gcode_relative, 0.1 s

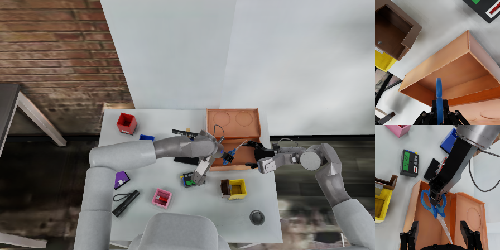R 412 -252 169, 25 72 -64, 84 17 52, 70. L 423 -185 121, 20 -43 -88, 66 73 -20, 8. Camera 15 -21 1214, 45 1 -89, 2 -100 0

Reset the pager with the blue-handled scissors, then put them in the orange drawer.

T1 G91 G1 X-0.4 Y0.7 Z-0.3 A0.0 B0.0 C0.0 S70.2
T2 G91 G1 X2.5 Y3.4 Z-0.3 A0.5 B-0.7 C-2.4 S0.0
